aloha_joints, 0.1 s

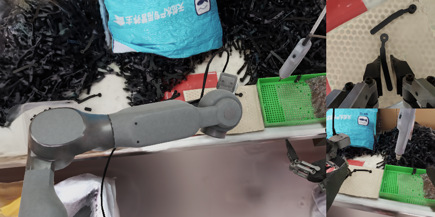R joints -99 62 72 132 40 -30 -27, 425 -328 232, 93 27 -26, 28 -96 1, 100. L joints -21 -88 70 -74 -140 25 -62, 563 -154 48, 37 -12 -92, -31 -95 0, 12. Camera 101 5 1143, 39 1 -92, 1 -100 0
[-0.369, -1.542, 1.218, -1.300, -2.447, 0.433, -1.082, 0.12, -1.735, 1.078, 1.254, 2.304, 0.696, -0.523, -0.463, 1.00]

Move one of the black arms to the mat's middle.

[-0.358, -1.552, 1.225, -1.290, -2.441, 0.427, -1.078, 0.00, -1.735, 1.078, 1.254, 2.304, 0.696, -0.523, -0.463, 1.00]
